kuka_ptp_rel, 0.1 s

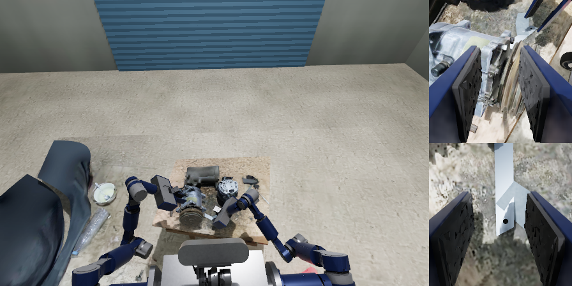R joints -65 93 57 -95 21 94 -19, 416 -29 57, 23 36 -91, 85 -53 0, 33. L joints -122 -99 114 -119 -34 119 18, 440 140 236, 20 -55 -81, -94 -34 0, 24. Camera -119 6 1230, 68 -3 -73, -5 -100 0

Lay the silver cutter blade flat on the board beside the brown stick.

R: PTP_REL {A1 -0.08, A2 0.00, A3 -0.15, A4 0.10, A5 -0.04, A6 0.07, A7 -0.04}
R: GRIP(33.0)
L: GRIP(23.6)
